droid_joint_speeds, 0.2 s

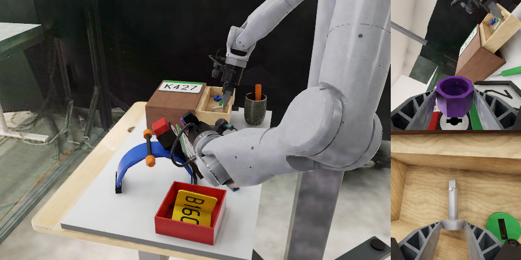R joints -64 -20 19 -76 78 32 17, 314 -356 88, 16 33 -93, 20 -94 -29, 25. L joints 80 -50 -28 -80 37 -25 23, 359 -3 191, 52 -85 -11, -47 -18 -86, 42. Camera 131 865 680, 20 -85 -49, -97 -23 0

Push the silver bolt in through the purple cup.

[0.09, 0.36, 0.11, -0.57, 0.21, 0.33, -0.21, 1.00, 0.00, 0.00, 0.00, 0.00, 0.00, 0.00, 0.00, 1.00]
